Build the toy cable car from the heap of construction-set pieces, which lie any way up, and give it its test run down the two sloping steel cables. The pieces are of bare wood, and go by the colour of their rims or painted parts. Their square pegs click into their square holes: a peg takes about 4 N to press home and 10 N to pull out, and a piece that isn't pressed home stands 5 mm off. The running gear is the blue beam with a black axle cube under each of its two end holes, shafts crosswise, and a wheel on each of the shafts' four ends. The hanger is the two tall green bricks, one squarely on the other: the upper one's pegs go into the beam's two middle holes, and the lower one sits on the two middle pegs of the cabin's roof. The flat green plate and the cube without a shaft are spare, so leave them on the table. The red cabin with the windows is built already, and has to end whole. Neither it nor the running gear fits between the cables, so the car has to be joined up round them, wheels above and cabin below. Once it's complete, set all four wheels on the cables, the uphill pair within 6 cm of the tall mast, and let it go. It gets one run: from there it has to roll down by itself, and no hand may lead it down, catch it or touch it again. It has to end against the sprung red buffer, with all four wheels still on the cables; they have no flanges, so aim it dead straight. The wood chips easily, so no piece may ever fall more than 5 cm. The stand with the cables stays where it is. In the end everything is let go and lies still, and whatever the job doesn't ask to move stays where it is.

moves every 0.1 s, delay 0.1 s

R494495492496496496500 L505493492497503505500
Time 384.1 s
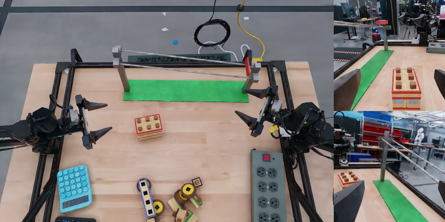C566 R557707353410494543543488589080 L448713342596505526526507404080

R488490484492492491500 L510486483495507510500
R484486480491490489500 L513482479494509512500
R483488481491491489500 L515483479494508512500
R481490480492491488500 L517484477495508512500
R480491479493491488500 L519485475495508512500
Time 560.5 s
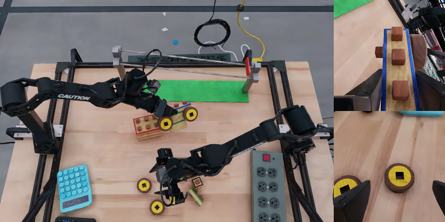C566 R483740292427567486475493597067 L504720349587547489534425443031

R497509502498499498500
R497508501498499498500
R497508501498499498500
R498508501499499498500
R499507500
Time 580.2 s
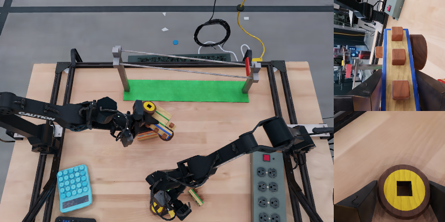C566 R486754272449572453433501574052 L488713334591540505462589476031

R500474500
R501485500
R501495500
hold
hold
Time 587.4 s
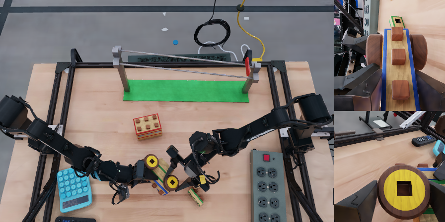C566 R498733289429542443430471566052 L487734293590542491457590494031

hold
hold
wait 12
R499500500499499500514
R500500500499499500512
R499499500500500500511
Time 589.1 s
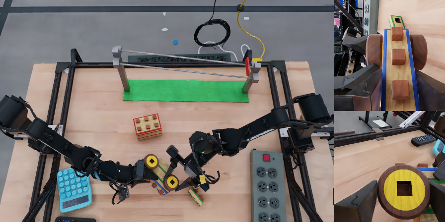C566 R498733289429542443430471566057 L487734293590542491457590494031

hold
hold
hold
R509490507
R517481516499501500500
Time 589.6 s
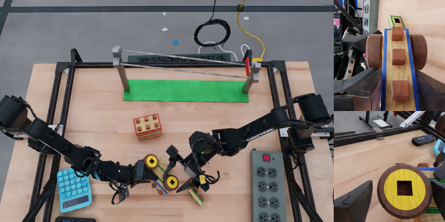C566 R498733289429542443430471566063 L487734293590542491457590494031

R516483514
R507496521497505499508
R501505530496509498508
R500508538495511498505
R500505524496507498500
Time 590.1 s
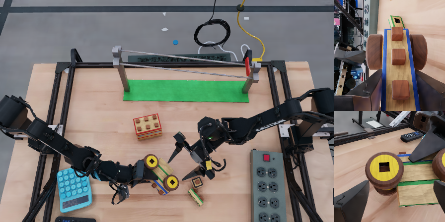C566 R503729301425541448436475573070 L487734293590542491457590494031

R501505522496506499507
R502508529495508499507
R502509538494511499500
R502506523496507499500
R497504522496507499500
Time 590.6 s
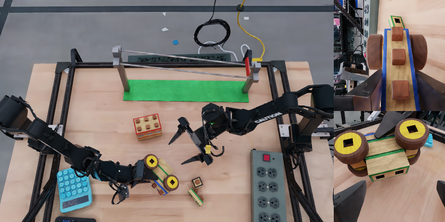C566 R503732316418538456448483583076 L487734293590542491457590494031

R493506529495508499500
R492507535494510499500
R490506534494510499500 L503493509496498502490
R487507534494509499500 L507487519493496503490
R486506535495509500500 L510482525491494504490
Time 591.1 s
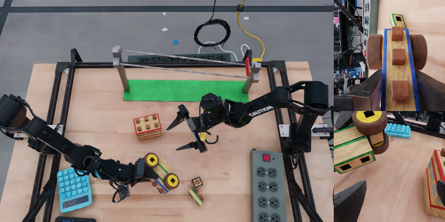C566 R499735330413536466460491591076 L488733295590543492456589491031

R491504522497506500500 L506489516494496503490
R493505522497506500500 L504488516494496502490
R492507528495507500500 L502485521492495503490
R491509537494509500500 L503482526491494504490
R493506525496507500500 L502487517493496502490
